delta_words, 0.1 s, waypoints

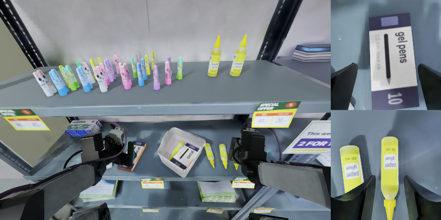R 320 515 366, 33 54 77, 92 -1 -39, 41. L -199 496 379, 32 48 82, 93 -1 -36, 86. Camera 557, -2 57 82, 100 3 0

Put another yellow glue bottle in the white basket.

R right 2 down 7 away 5 tipaway 0 open 1 L right 0 tipnear 1 open 1
